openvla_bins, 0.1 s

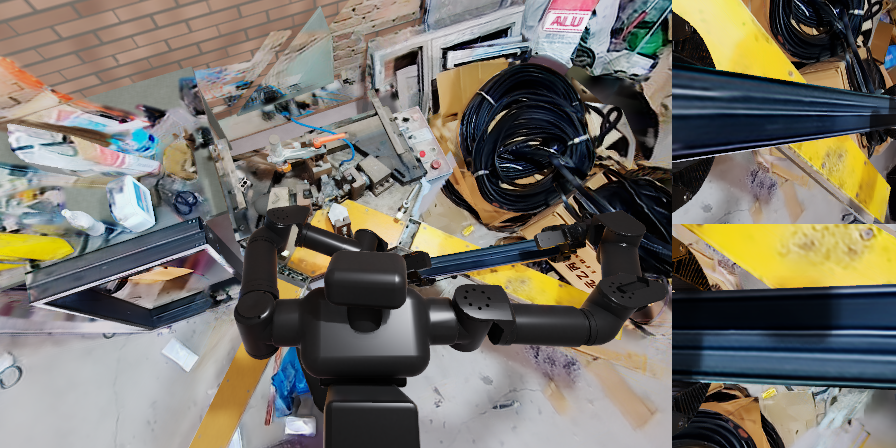R 751 83 1198, 8 29 95, -18 -94 30, 72. L 328 157 1187, 77 7 63, 17 94 -30, 68. Camera 1241, -1 -31 -95

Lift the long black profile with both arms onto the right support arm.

129 128 129 128 128 128 91 129 128 129 128 129 128 86
